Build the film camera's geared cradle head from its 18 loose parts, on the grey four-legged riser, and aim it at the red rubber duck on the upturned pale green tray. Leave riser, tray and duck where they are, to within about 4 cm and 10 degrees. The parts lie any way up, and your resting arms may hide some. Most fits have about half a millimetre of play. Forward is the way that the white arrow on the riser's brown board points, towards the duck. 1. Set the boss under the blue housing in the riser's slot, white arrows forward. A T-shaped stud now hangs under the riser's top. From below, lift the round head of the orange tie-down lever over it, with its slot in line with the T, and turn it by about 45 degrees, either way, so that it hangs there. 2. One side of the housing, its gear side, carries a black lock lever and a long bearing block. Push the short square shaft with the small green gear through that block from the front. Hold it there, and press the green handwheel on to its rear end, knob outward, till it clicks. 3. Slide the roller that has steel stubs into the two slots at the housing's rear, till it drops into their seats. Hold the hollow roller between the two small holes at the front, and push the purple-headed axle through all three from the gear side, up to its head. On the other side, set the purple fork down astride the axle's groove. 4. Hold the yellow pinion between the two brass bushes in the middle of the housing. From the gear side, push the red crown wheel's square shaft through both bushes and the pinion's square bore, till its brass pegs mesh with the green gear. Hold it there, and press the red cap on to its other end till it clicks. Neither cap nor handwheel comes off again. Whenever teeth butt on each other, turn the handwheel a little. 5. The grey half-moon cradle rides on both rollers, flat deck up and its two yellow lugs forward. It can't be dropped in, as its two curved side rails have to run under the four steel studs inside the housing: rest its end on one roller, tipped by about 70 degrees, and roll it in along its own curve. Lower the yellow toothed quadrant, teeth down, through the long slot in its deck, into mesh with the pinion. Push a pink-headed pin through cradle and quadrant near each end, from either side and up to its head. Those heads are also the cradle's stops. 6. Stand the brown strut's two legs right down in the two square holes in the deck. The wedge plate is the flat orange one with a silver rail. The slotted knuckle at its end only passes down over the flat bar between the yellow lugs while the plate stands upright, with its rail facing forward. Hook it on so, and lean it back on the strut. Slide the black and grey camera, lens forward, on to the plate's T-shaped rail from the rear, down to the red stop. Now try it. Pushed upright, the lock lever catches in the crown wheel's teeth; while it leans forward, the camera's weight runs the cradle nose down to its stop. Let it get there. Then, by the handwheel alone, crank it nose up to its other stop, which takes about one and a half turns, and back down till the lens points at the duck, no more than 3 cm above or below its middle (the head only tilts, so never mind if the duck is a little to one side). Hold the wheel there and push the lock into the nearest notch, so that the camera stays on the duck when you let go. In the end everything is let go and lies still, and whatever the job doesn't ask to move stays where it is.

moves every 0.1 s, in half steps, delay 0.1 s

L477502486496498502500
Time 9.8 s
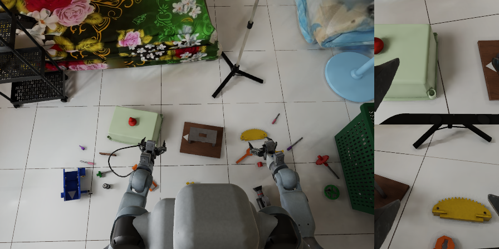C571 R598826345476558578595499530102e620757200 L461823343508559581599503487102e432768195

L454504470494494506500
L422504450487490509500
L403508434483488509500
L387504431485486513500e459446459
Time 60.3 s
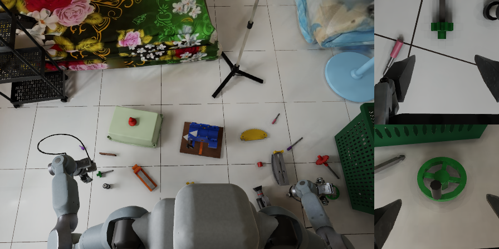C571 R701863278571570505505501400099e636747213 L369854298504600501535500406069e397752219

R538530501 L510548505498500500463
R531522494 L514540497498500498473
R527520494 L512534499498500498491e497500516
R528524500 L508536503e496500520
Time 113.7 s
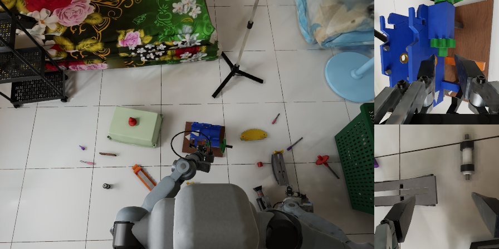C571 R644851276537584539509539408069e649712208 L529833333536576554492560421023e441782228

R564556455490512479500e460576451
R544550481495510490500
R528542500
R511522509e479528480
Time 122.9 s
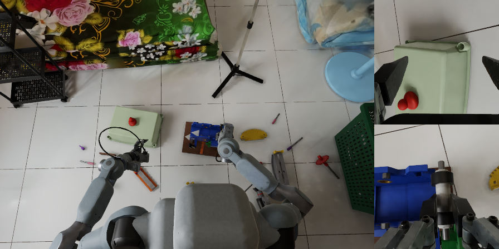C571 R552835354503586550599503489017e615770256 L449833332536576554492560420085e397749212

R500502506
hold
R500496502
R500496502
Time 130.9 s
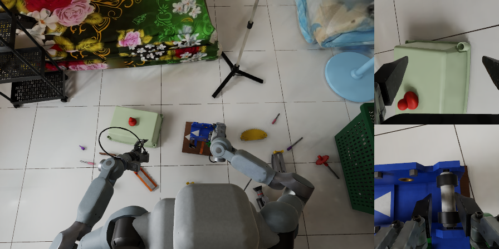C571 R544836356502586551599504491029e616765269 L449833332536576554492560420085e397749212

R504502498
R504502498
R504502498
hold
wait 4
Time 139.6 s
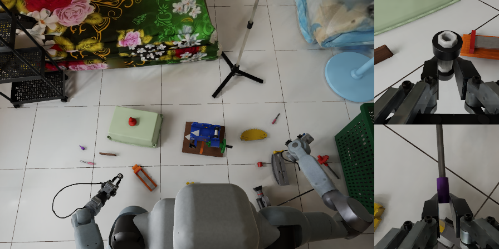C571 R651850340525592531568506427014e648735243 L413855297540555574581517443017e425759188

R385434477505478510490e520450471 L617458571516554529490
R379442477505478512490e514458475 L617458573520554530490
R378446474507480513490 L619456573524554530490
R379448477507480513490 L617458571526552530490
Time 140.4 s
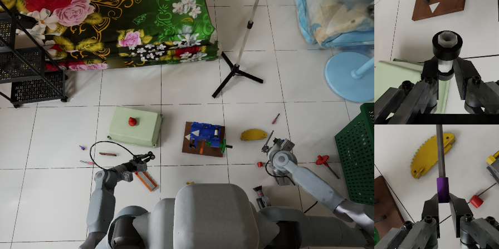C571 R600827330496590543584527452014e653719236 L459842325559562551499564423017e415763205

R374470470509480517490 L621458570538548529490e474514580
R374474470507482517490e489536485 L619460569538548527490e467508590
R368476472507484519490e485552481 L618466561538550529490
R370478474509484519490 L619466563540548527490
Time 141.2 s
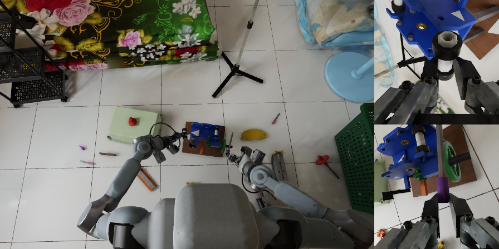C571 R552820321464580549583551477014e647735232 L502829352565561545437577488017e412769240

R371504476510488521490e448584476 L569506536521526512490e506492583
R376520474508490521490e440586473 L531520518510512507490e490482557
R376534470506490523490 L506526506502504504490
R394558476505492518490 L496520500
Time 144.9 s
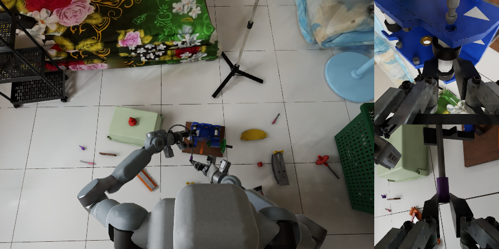C571 R508838316440562550569572494014e623765228 L513838359567560543431572508017e410764260

L504504498
L504500498
L504500498
L504500498
L504500498
L504500498
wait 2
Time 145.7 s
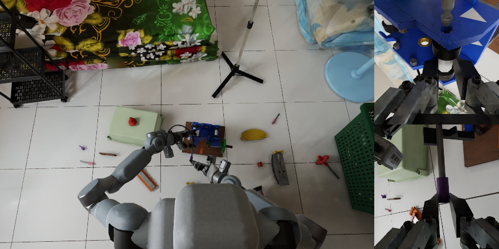C571 R508838316440562550569572494014e623765228 L513838359567560543431572508017e410764260

hold
hold
hold
L502500500
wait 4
R500502502
R502504504500502500490
R502502506
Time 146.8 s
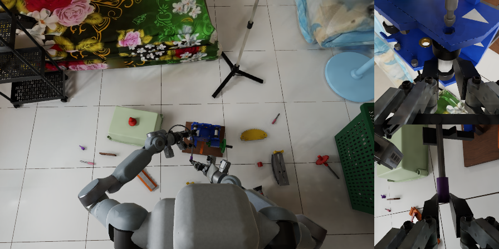C571 R508839316440562550569572493014e623766228 L513838359567560543431572508017e411764260

R500500506
R500500506
R501498510
R501498512
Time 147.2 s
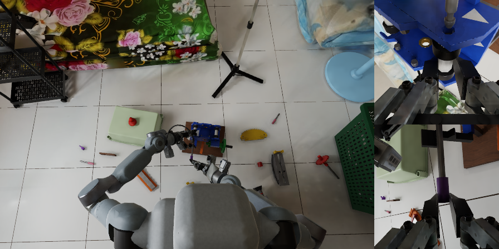C571 R508839317440562550569572493014e623766228 L513838359567560543431572508017e411764260

R501498512
R501500512
R501500512
R501498512
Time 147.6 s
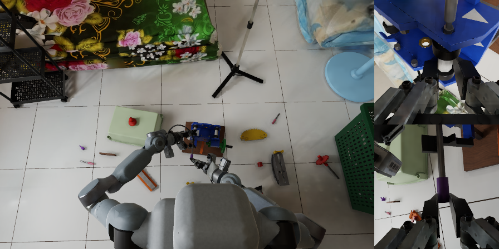C571 R509839319440562550569572493014e622766229 L513838359567560543431572508017e411764260

R501498512
R501498512
R501500512
R501500508
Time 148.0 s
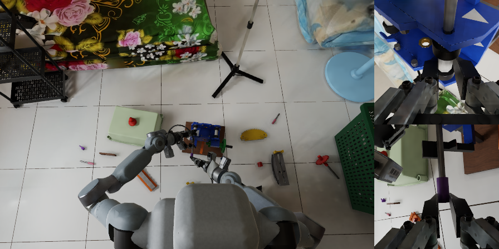C571 R509839321440562550569572493014e622767230 L513838359567560543431572508017e411764260

R502498506
R500498504
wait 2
R501498512
R502498520 L498502500
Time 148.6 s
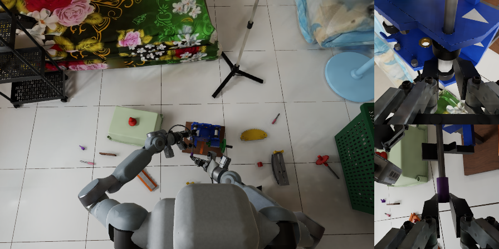C571 R509839321440562550569572493014e622767230 L513838359567560543431572508017e411764260

R506498531
R505498533
R503498532
R504498530
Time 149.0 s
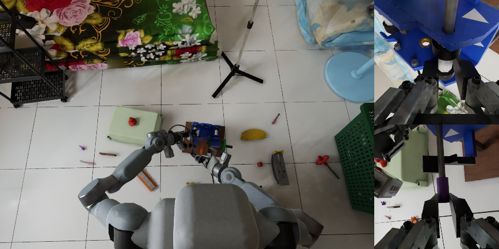C571 R509839326440562550569572493014e621768233 L513838359567560543431572508017e411764260

R504498530
R504496530
R505496533502500502490
R506498531
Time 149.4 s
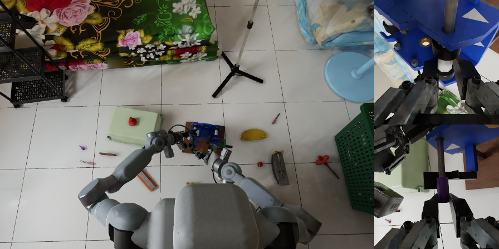C571 R510839332440562550569572493014e620769236 L513838359567560543431572508017e411764260

R502498522
R503498518
R503496518
R502496520
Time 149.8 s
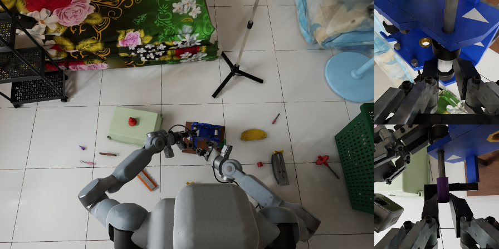C571 R511839335439562550568573494014e619769238 L513838359567560543431572508017e411764260

R503496514
R503496514
R503496518
R503496518
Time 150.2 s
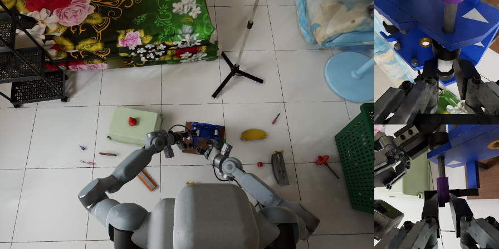C571 R511839337439562550568573494014e619769239 L513838359567560543431572508017e411764260

R503496516
R501496512
R501496508 Le495494508
R502496506 Le495494508
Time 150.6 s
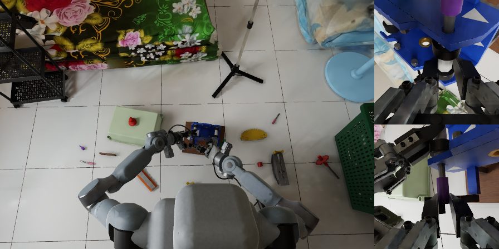C571 R511839339439562550569573494014e619770240 L513838359567560543431572508017e411764260

R502496506
R502496506
R502496506
R502498504
R502498504
R502498504
R502498504
R502498504
R502498504
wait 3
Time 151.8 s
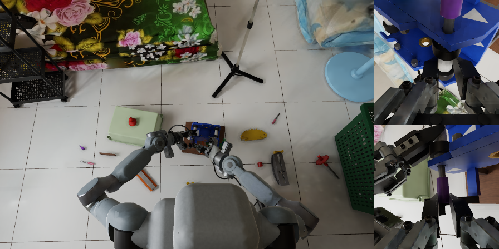C571 R511839339439562550568573494014e618770240 L513838359567560543431572508017e410763261

hold
R501498508
R501498514500500502490
R501498514
R501498514
R501498514
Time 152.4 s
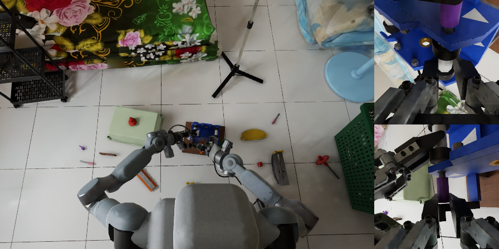C571 R511839342439561550568573494014e618770241 L513838359567560543431572508017e410763261

R501498512500500502490
R501498510
R500498506
R500498506
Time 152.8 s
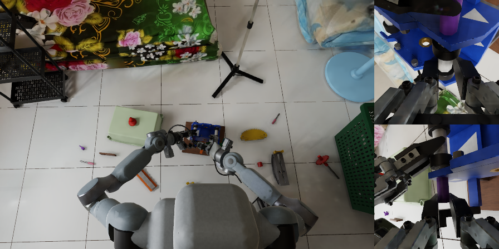C571 R512839343438561550567574493014e618770243 L513838359567560543431572508017e410763261

R500498506
R500498506
R500498506
R502498506
R502498504
R500498504
R502498506
R502498506
R502498506
R502498506
R502498504
R500498502 L500500500498500500514
R500498500 L500500500498500500514
R500498500500500500514 L502498500500500500511
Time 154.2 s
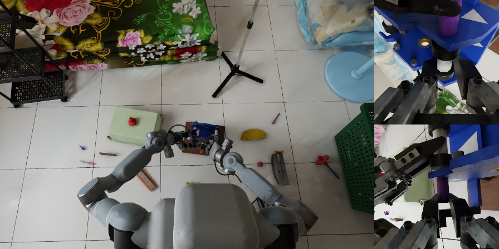C571 R511839343438561550567574494014e618770243 L513839359567560543431572507023e410763261

R500498500500500500514 L506494500
R498500500500500500511 L508492501
R495508488 L508492501
R495508486 L508492501
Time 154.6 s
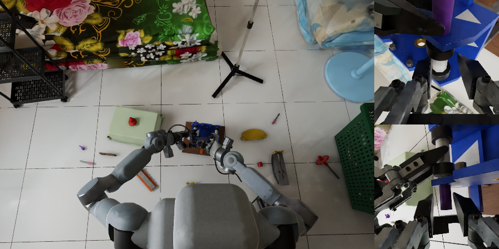C571 R512837345439560551567574494025e618770243 L512839359567561543430571507030e410763261

R493510485 L508492501
R493510485 L508492501
R495508486 L506492500
R495510486 L506492500
R495510486 L504494502
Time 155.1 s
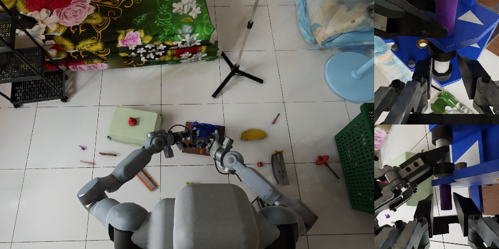C571 R512837345439560551567574494025e618770243 L513839358567561543431572507030e410763261

R495510486 L502496502
R495510486 L502496502
R495510486 L502496502
R495508488 L502496502
R497506490 L502496502
R499504492 L502498502
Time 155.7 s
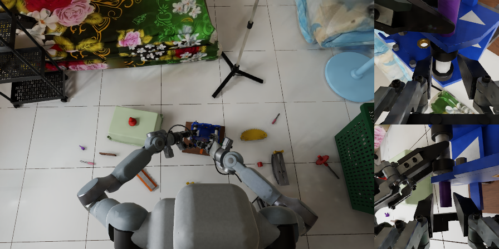C571 R512838344438560551567574494025e618770243 L513839358567560543431572507030e410763261

R498504494
R498504494
R498504494
R498502494
R498502496
R498504496
R498502496
R498502496
R498502496
R498502496
R500500494 L498496500
R503498492 L494494498
R509492489 L487488493
R513488489 L479486488
R519482485 L473480482
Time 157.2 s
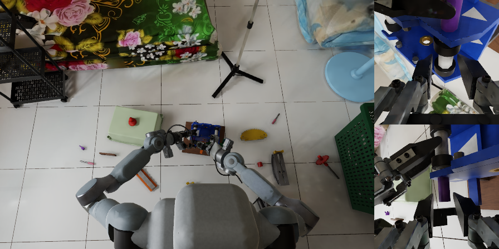C571 R513837342438561550567574494025e620769241 L511836358567560543431572507030e407761259

R521478482 L470474476
R523478482 L446474472498498504529
R521476484 L428476468498494506529
R519480485 L402496472499486512520
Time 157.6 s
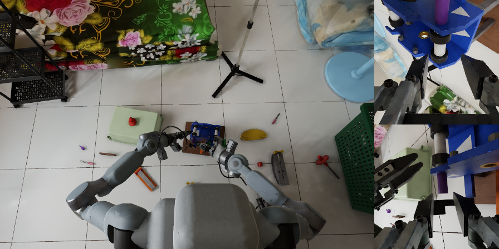C571 R517833339438561550567574494025e624766239 L503832354566561544430571506046e401757255

R515484487 L388516473499480518505
R509492493 L380526473496476520500
R504496498 L382524475496476520500
L382526475496478520500
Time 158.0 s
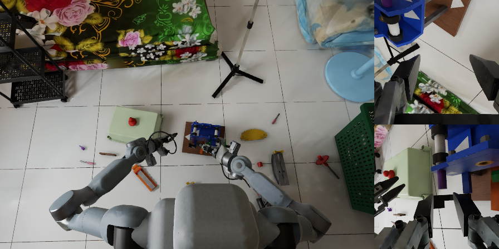C571 R519831337438561550567574494025e626764237 L479834350550569553422562493058e392747246

L381526477496478520500
L379528477496476520500
L381526477498476520500
L380528475496478520500
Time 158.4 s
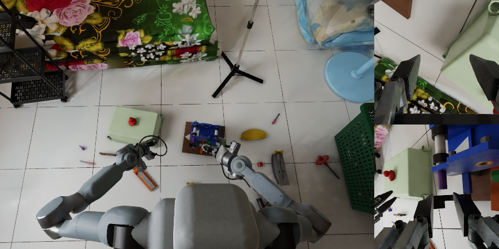C571 R519831337438561550567574494025e626764237 L454839346530575559416550478058e386739240

L380528475496478520500
L373528478496476520500
L375530476496476520500
L373530478496476520500
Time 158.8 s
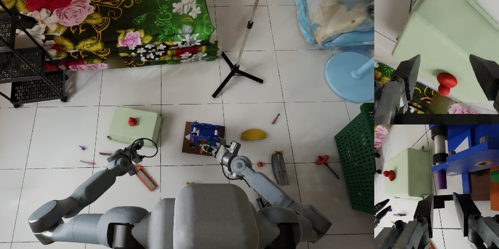C571 R519831337438561550567574494025e627763237 L430844343509579561415538463058e383733237

L373530476496476520500
L371528478496476522500
L371528478496476522500
L371528480496476520500
